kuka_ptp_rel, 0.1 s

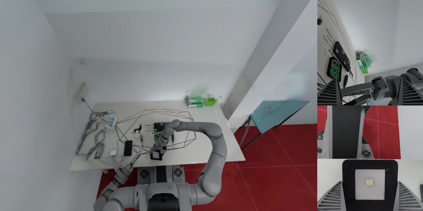R joints 19 -33 -121 -103 6 30 47, 355 39 94, -22 34 -92, 3 94 34, 106. L joints 150 12 -34 -140 -98 42 -24, 321 171 211, 81 -58 -4, -12 -22 97, 119. Camera -86 7 1258, 66 -1 -75, -3 -100 -2

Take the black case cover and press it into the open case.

R: PTP_REL {A1 -2.09, A2 -4.07, A3 1.04, A4 -0.06, A5 1.43, A6 1.17, A7 -2.01}
R: GRIP(90.3)
L: PTP_REL {A1 -3.18, A2 2.86, A3 0.41, A4 3.35, A5 1.92, A6 0.93, A7 -3.71}
L: GRIP(119.8)
